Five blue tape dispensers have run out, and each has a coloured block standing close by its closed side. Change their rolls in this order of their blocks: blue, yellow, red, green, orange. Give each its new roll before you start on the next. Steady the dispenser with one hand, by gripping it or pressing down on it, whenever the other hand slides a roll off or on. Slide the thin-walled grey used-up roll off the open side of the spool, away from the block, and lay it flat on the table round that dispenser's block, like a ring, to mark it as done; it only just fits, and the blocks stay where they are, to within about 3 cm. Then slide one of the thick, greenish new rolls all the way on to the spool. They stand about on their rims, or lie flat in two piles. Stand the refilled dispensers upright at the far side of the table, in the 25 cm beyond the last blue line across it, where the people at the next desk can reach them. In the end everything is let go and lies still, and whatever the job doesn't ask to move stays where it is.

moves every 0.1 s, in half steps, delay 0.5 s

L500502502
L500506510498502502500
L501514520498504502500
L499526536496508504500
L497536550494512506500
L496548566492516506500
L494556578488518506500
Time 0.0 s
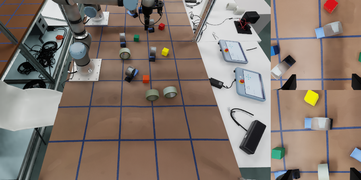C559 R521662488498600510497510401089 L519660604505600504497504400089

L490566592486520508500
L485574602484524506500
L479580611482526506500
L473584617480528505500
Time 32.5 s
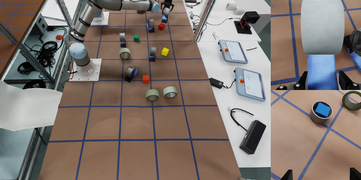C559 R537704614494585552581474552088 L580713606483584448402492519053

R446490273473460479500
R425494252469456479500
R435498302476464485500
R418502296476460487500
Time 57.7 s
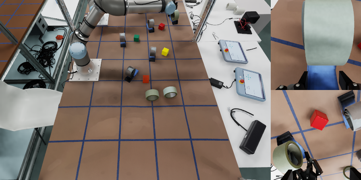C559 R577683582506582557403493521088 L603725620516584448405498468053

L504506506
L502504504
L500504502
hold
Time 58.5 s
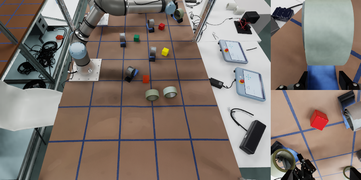C559 R577683582506582557403493521088 L611729627531581450416499446053

hold
R500508496498500500500
R494528484490502502500
R487560464478504505500
R474598441464504509500
R460632413450506511500
R443658383436506516500
R428672356424504516500
R413674330414502516500
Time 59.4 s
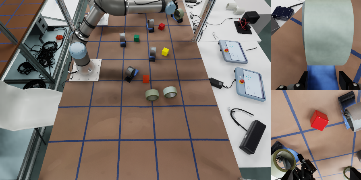C559 R577684582506583556403493521088 L611730627531581450416499446053

R401666309406498517500
R420620348426496514500
R416606338424492514500
R413588332422488512500
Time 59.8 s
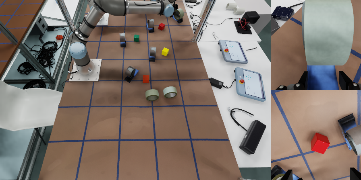C559 R573699572503592539403493525088 L611730627531581450416499446053

R409576316416484512500
R409562310412480512500
R415542316414478512500
R426524334420478512500
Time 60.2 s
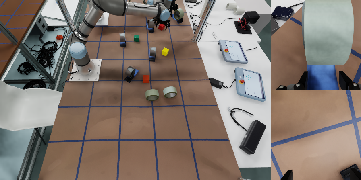C559 R563719552497600505404495527088 L611730627531581450416499446053

R438508358430478510500
R453498387442480508500
R468494419458484505500
R479492449472490503500
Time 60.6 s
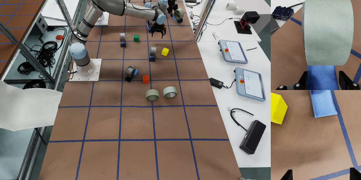C559 R553729531492596472403499523088 L611730627531581450416499446053

R487494470484494502500
R494494484492496500500
R496496492
R498496496
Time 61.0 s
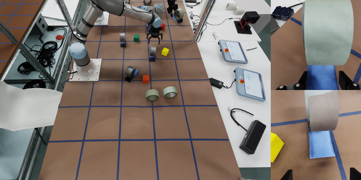C559 R545732514492582444401500514088 L611730627531581450416499446053

hold
hold
hold
hold
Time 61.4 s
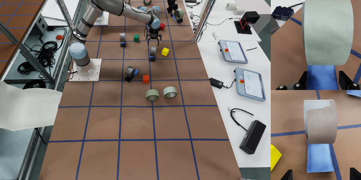C559 R543731509493577437401500511088 L611730627531581450416499446053

hold
hold
L500506500498500498490
L502514500
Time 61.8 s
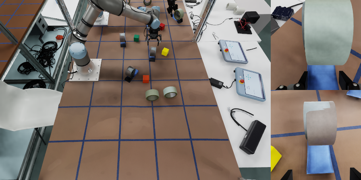C559 R543731509494577436400500510088 L611730627531581450416499446053

R500510494 L502522498496500496490
R498518486 L500530500494500496490
R497526480 L498538498
R497532474 L498540500
R497532472 L498540500
R497532472 L498538500
R497532474 L496532500
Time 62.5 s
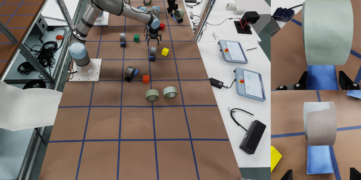C559 R543731508494577436400500510088 L612730627533580449416500446053

R497532474 L496526500
R497530476 L496522500
R497526478 L496518500
R498522482 L498514500500500502535
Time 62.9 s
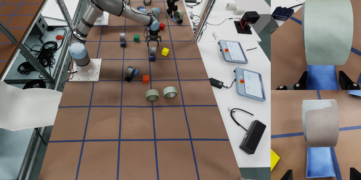C559 R543734506494577436400501510088 L612733627534579448416500446053

R498518486 L498512500500500502535
R498512490500500502460 L498512500500500502535
R498510492500500502460 L498510500500500502535
R500508494500500502460 L498506500500500502527
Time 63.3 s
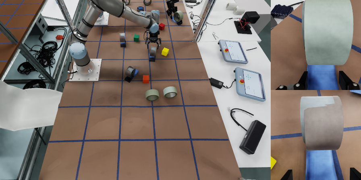C559 R542737503494577436400501510088 L612736627534578448416500446053

R500508496 L500504500500502500511
R500508496500502500460 L496492504
R498506496500502500460 L494484510
R498504498500500500460 L494482510
